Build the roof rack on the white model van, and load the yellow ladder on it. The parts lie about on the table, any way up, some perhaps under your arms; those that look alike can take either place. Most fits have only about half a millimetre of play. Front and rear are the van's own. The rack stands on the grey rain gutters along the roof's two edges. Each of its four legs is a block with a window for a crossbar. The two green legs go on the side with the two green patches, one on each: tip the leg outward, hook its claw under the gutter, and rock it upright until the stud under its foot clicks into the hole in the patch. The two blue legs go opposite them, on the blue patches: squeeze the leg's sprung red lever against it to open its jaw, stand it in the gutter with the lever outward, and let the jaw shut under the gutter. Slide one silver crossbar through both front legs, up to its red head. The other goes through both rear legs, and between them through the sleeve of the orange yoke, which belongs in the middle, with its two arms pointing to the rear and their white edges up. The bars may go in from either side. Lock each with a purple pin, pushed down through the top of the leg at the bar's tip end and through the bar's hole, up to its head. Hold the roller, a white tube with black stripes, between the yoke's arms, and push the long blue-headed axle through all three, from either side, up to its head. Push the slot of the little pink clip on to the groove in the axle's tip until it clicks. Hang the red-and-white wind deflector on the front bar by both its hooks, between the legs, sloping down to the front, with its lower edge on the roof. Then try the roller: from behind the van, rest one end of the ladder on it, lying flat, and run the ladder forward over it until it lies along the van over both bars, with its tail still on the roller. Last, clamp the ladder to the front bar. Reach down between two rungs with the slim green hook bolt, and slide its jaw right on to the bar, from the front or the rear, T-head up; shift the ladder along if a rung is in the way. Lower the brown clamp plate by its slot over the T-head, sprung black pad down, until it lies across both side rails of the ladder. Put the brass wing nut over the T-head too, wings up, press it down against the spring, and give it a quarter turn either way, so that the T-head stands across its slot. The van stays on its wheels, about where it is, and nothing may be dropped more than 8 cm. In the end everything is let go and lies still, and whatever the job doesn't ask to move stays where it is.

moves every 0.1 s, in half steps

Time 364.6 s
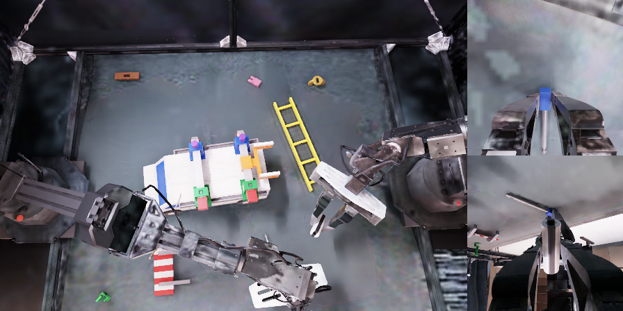C571 R546676273461579453579503439016 L530704246500600497596501529012

L502498500500500500488
L502498500500500500488
L502498500500500500488
hold
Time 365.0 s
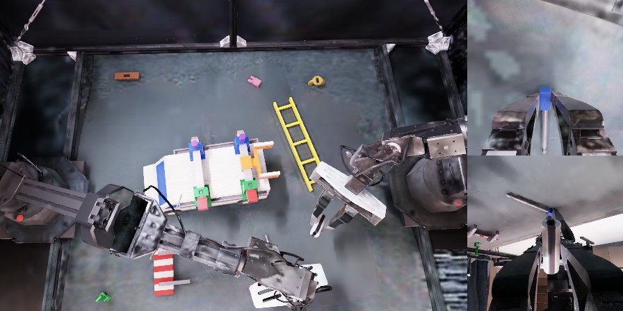C571 R546676273461579453579503439016 L530704246500600497596501529012

hold
hold
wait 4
R492474506503500503490
R485446513507502506490
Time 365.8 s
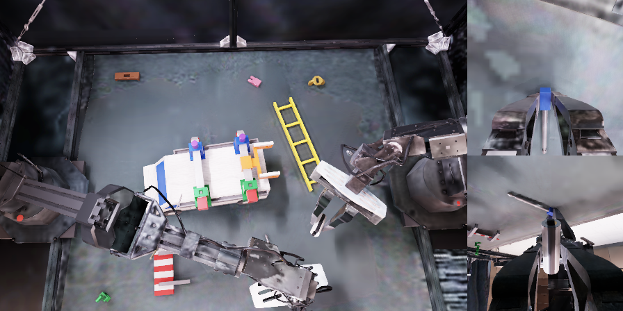C571 R546674273461580454579504439016 L530704246500600497596501529012

R458430537516506518490
R439430557524510529490
R427432573529512534490
R422432582531516534490
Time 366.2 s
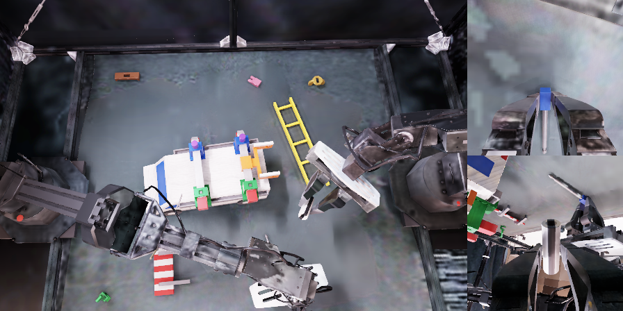C571 R538664280449578465575521438016 L530704246500600497596501529012

R424430584533516535490
R426426585533516535490
R429422586533514535490
R431418586533514535490
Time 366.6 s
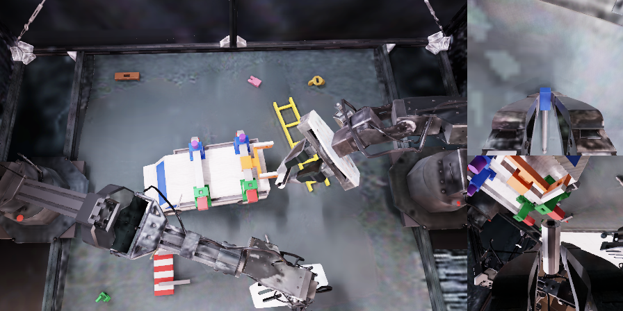C571 R524651296430570486561550439016 L530704246500600497596501529012

R436414585533514535490
R439410582533514535490
R443406581533514535490
R447404580535512535490
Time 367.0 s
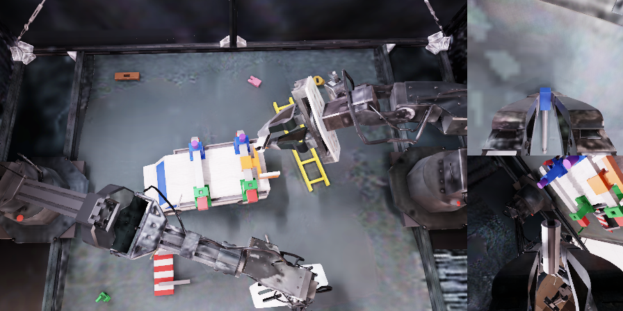C571 R514637309417556504545571446016 L530704246500600497596501529012

R452398577535512535490
R456394571535510535490
R461390567537508536490
R464388563537508536490
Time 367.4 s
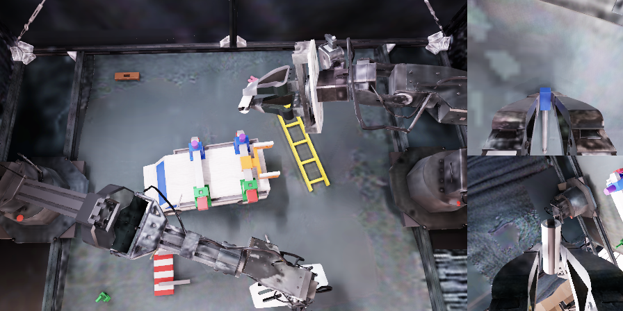C571 R507620320408536518526588459016 L530704246500600497596501529012

R470390556539506534490
R473388551539506534490
R478386546539504534490
R482386541539502534490
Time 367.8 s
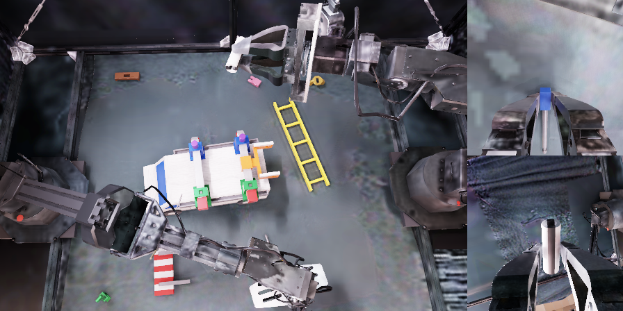C571 R502602328404513525507597478016 L530704246500600497596501529012

R486392532541500533490
R487394526542498531490
R492398517545496527490
R493402511545496527490
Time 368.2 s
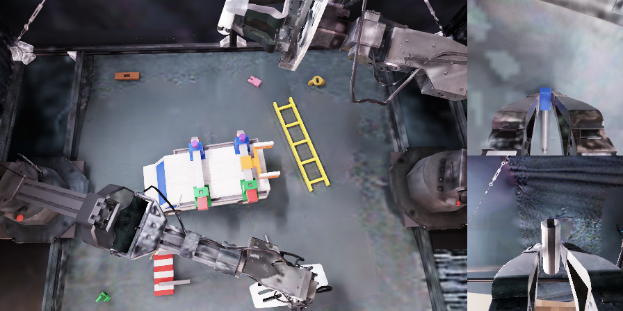C571 R500586331403490524490599501016 L530704246500600497596501529012

R494412501547492526490
R497418495546490524490
R499430489547488520490
R500438484547486518490
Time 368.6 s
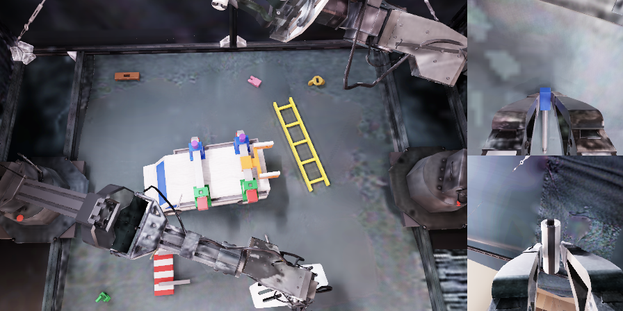C571 R498574330405473513477594525016 L530704246500600497596501529012

R499454477546484513490
R500466473547484511490
R501482471546480507490
R501496469545478503490
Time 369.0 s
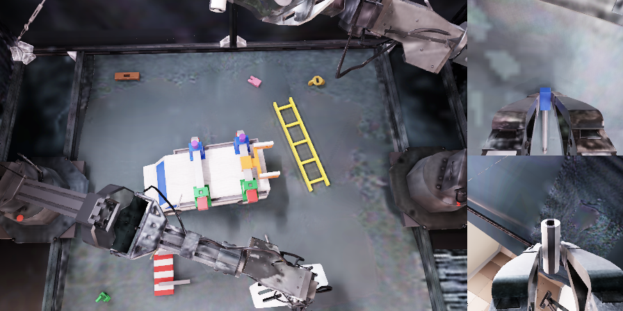C571 R497570325406468494468583545016 L530704246500600497596501529012

R503514472544478498490
R505526472543478494490
R504542474540476489490
R508552477536476486490
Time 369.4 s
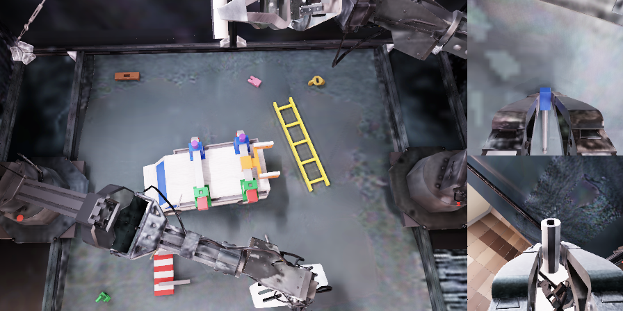C571 R497577320407477473465572559016 L530704246500600497596501529012

R513564482533476481490
R516570485530474479490
R512546493520484484490
R517546498518486484490
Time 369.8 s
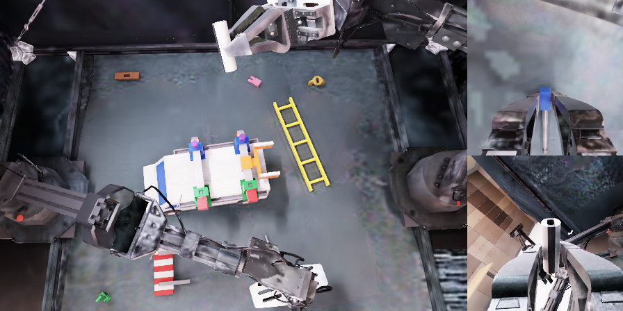C571 R499589316410494458465567566016 L530704246500600497596501529012

R519554497519484482490
R518550502516486483490
R521554505515486481490
R527560507514486479490
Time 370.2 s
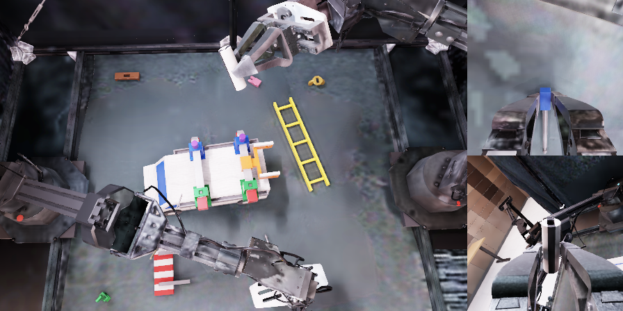C571 R501599316414508450466565568016 L530704246500600497596501529012

R525554506513488481490
R529556509512488478490
R533564510510486476490
R532558512510488478490
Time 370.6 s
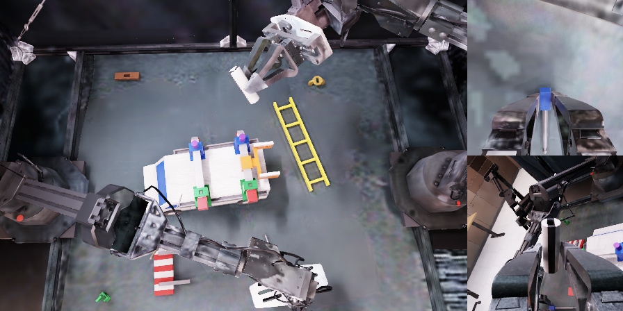C571 R507612316422526443470565570016 L530704246500600497596501529012

R538558513508488475490
R542562514507488473490
R540556514506490475490
R542558514505490472490
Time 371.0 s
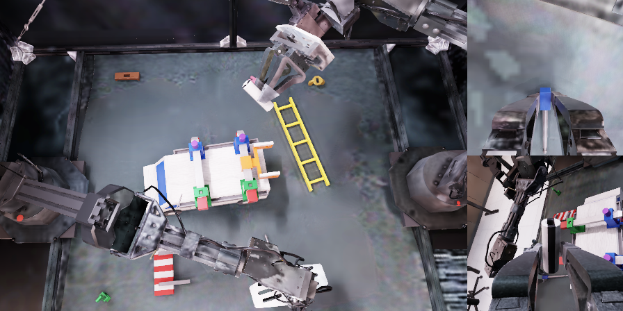C571 R513623318432541439475566571016 L530704246500600497596501529012

R548560516505490470490
R546556515503490472490
R550556514501492471490
R552554515501492471490
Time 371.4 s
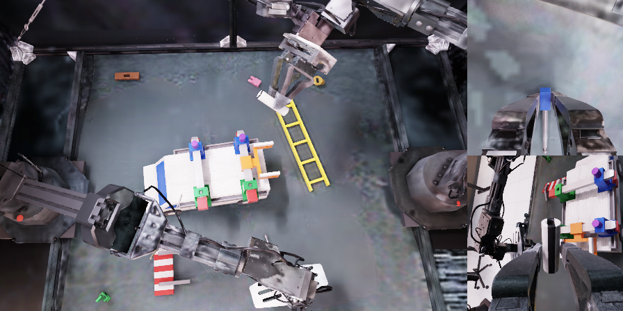C571 R521634320445553436483568572016 L530704246500600497596501529012

R550550514500492473490
R535532509500496484490
R529526507499498485490
R528524505498498485490
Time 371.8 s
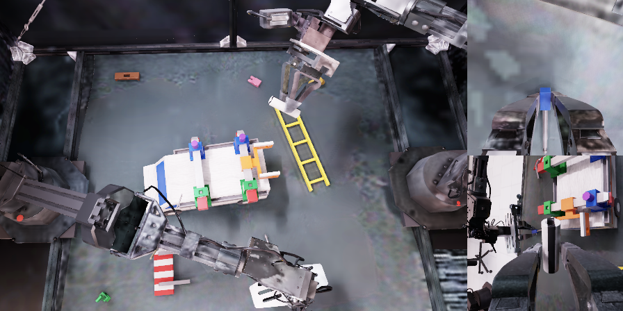C571 R527640321454560435488568572016 L530704246500600497596501529012

R528522505497498487490
R526520504497498487490
R522516503497498489490
R520512503498500491490
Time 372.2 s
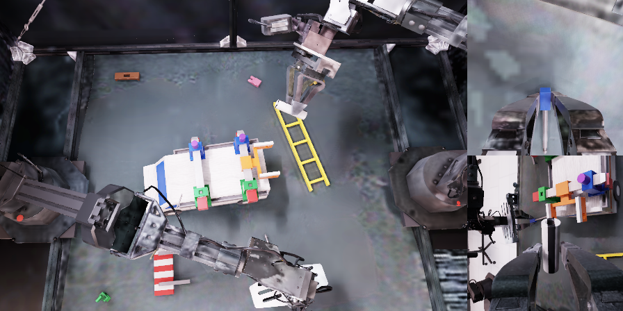C571 R530643322459563434491570571016 L530704246500600497596501529012

R517512504498500493490
R517510504498500493490
R517512504498500493490
R514508501497500495490
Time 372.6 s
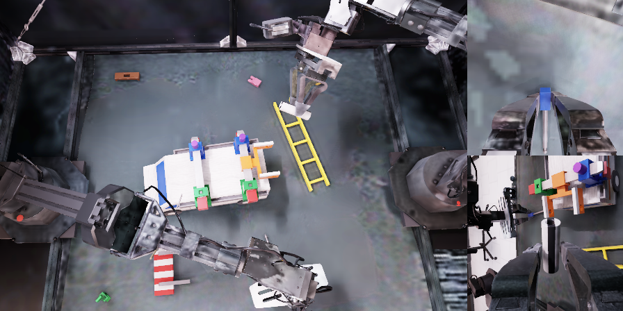C571 R532645323462564433493570571016 L530704246500600497596501529012

R508504502
R506500501
R504500501
R504500501
R504500501
R504498501
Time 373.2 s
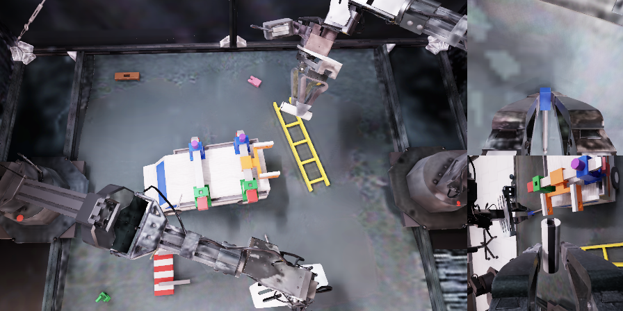C571 R533646323463564433494571571016 L530704246500600497596501529012

hold
hold
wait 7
L500472500
L501444502
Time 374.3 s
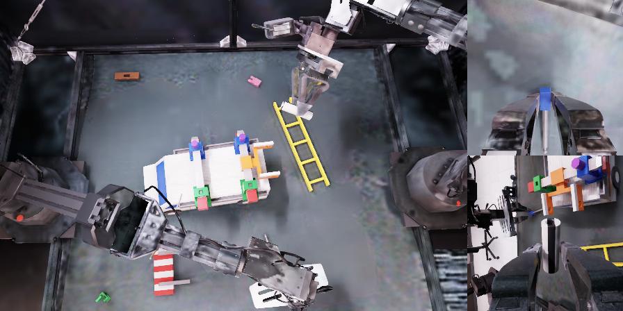C571 R533646323463564433494571570016 L530703246499600497596501529012

L502408519504506491490
L503386538506510483490
L507364555508514475490
L508360570509516471490
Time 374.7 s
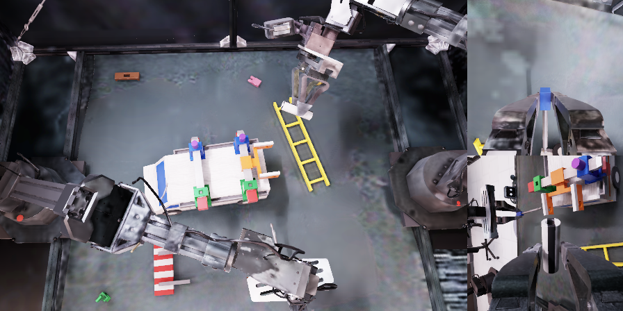C571 R533646323463564433494571570016 L530685251508600501598492520012

L503400571507510479490
L499438562505504487490
L498466549504502493490
L497474536501502494490
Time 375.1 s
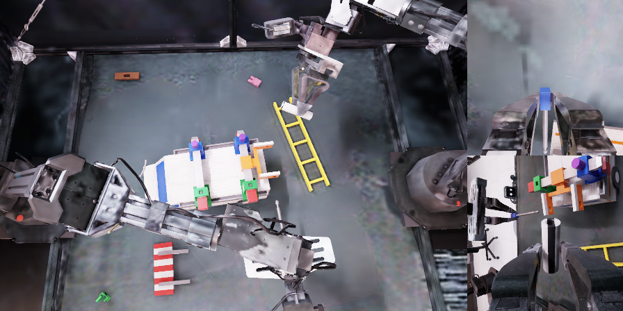C571 R533646323463564433494571570017 L530677260514599504598485516012

L497474530501502494490
L498476526
L497478522
L497480520
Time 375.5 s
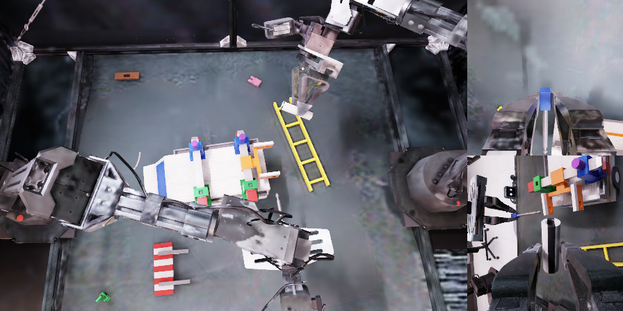C571 R533646323463564433494571570017 L530675264516599504598484515012

L497482520501500496490
L497482520
L497482520
L498482516
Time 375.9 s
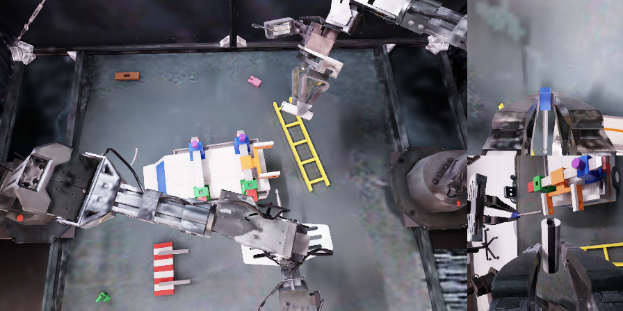C571 R533646323463564433494571570017 L530674265517599504598483514012

L499484514
L498486510
L498486508
L500486510
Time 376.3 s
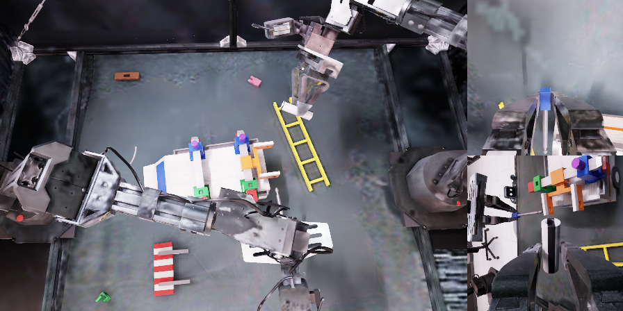C571 R533646323463564433494571570017 L530673266517599504597483514012

L498488508
L500490508
L499494504
L500496502
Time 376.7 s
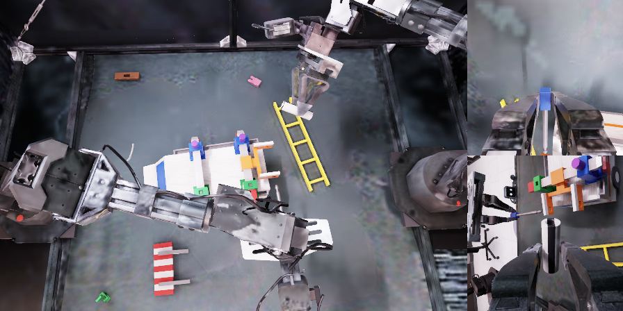C571 R533646323463564433494571570017 L530672267517598504597482515012

hold
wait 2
R501508494496508501490
R503516488489514501490
R504524484483524504490
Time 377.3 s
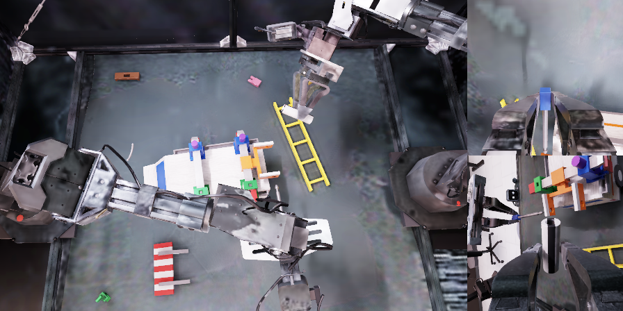C571 R534647321459561432498574567017 L530672267518598504597482515012

R505528481478532505490
R505532479478534507490
R505532479477536509490
R505536479475536508490
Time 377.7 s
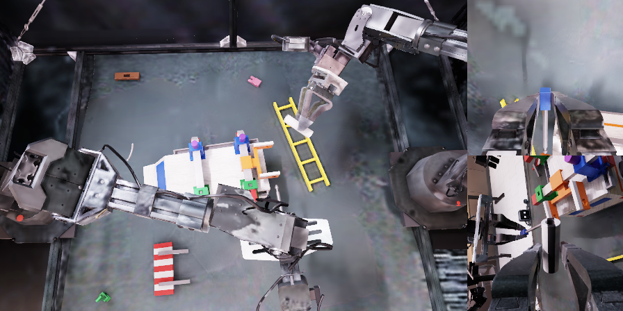C571 R535653317443550435508582556017 L530672267518598504597482515012

R505534479476536506490
R507534479476534506490
R507536479476534506490
R505536481476536506490
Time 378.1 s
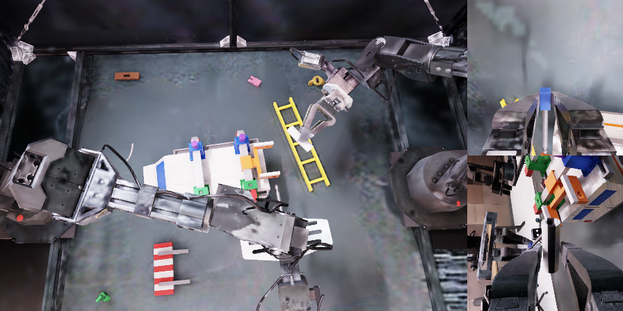C571 R536658314430540441514589543017 L530672267518598504597482515012

R505536479476536506490
R507538479476536506490
R508538477476534506490
R508540477474534504490
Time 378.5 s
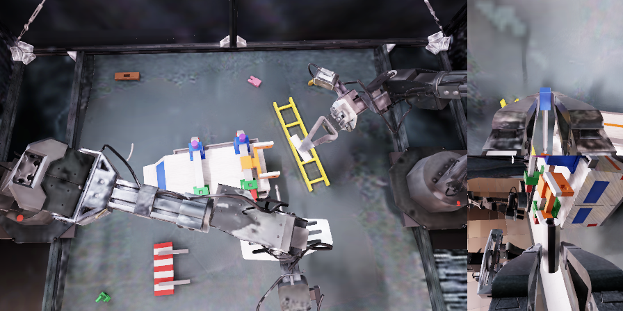C571 R537664310415527455518595524017 L530672267518598504597482515012

R507540473474532504490
R505530479481520502490
R493522488488512499490
R483520492492508498490
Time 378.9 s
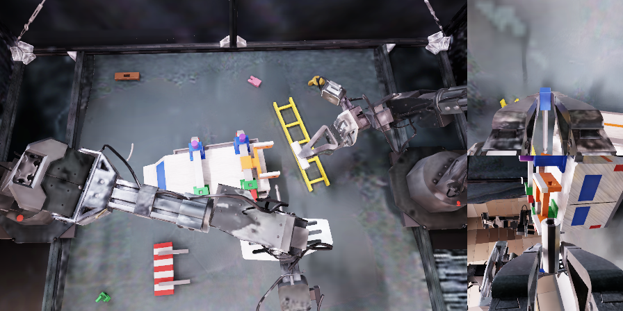C571 R537668308409521465518598512017 L530672267518598504597482515012

R482520491494506499490
R484518490494504499490
R485518492
R486516490496502499490
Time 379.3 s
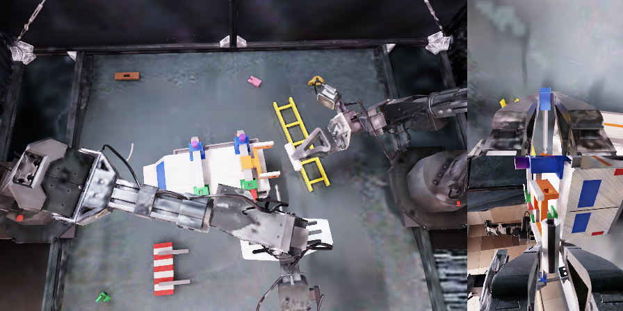C571 R534669308407520468518598508017 L530672267518598504597482515012

R486516490496502499490
R487514493
R492512492
R495510495
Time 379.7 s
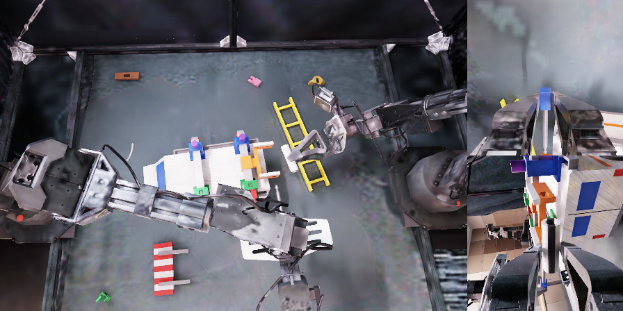C571 R532670308407519469518598506017 L530672267518598504597482515012

R497508495
R497508495
R497506495
R497506495
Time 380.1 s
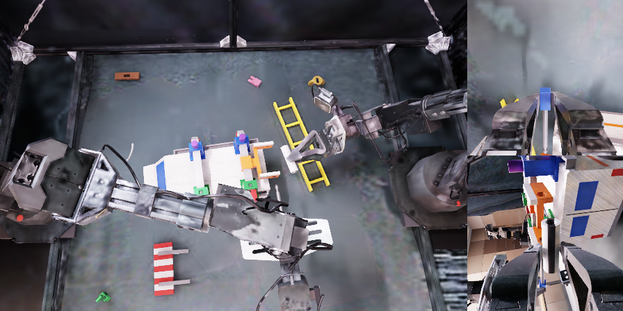C571 R532671308407520469519598506017 L530672267518598504597482515012

R497504497
R499500496
hold
hold
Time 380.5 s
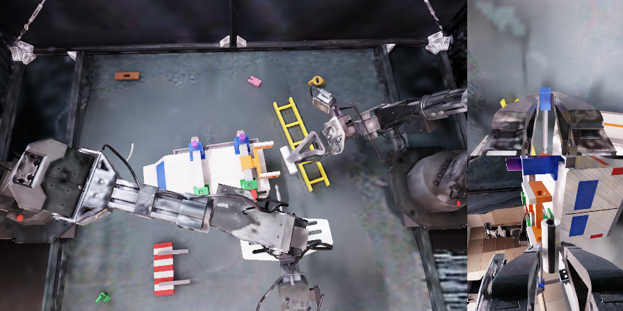C571 R532671307407520468519598507017 L530672267518598504597482515012

hold
hold
R494500501500502500508
R487498501
R485500501
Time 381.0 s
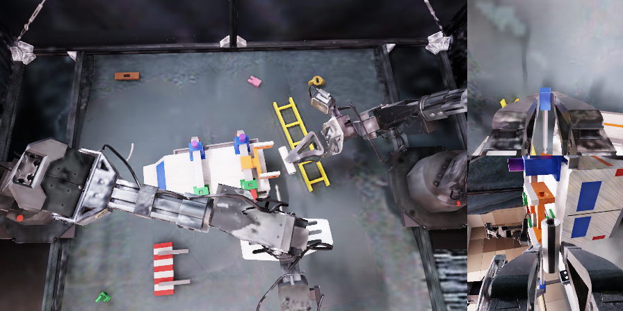C571 R531671307407519469518598507017 L530672267518598504597482515012

R485500502
R484500504
R484500504500500500500
R484500504
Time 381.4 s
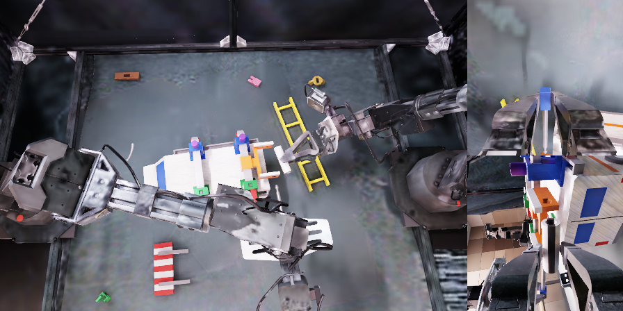C571 R528670307407519468518598508017 L530672267518598504597482515012

R484500506
R486500507
R492500506
R497500503
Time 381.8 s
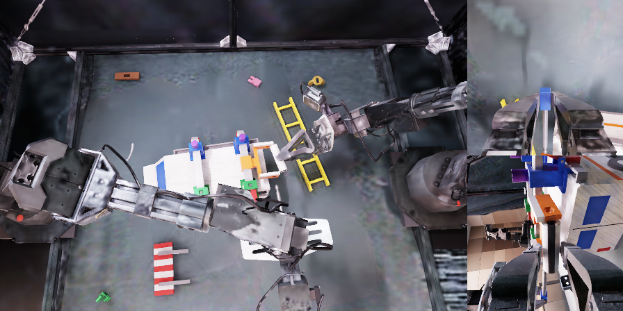C571 R526670308407519468517598508017 L530672267518598504597482515012

R494502501499510498500
R488500499496518499500
R487500495498520500500
R491502494497520497500
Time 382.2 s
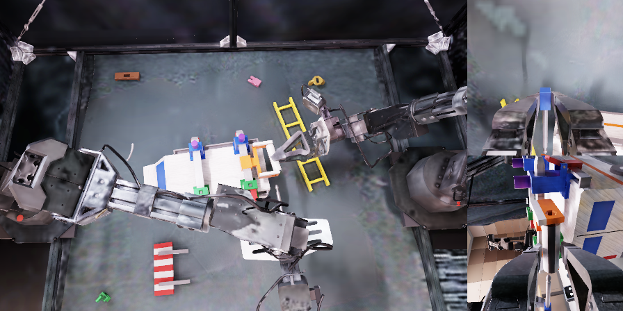C571 R524670308405518475517598506017 L530672267518598504597482515012

R491502494497520497500
R493502494497518497500
R499504496499512498500
R504504499499506498500
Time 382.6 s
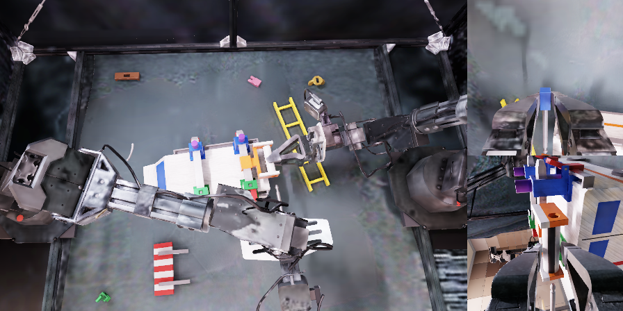C571 R521670307403518484518598504017 L530672267518598504597482515012

R506504501
R508504500
R508504500
R508504500
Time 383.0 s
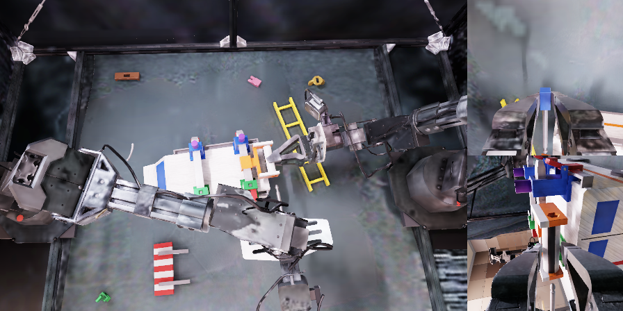C571 R521670307403519485519598503017 L530672267518598504597482515012

R506504499
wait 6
L499500504
L500502510
L499500512
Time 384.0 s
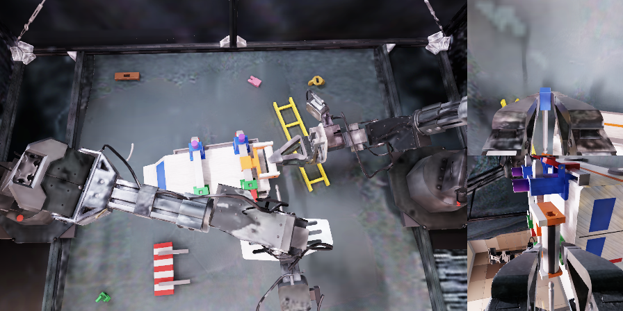C571 R522670307403519485519598503017 L530672267518598504597482515012

L498500518500498498490
L497500520
L496498524
L495494521
